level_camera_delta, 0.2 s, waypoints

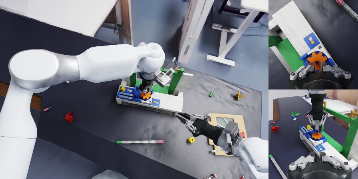R 193 703 221, -63 50 59, 69 0 73, 15. L 60 769 359, 0 100 0, -71 0 -70, 16. Camera 898, 0 90 44, 100 0 0

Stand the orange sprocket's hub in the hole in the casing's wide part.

R500500500500500500499 L498507500500499500484
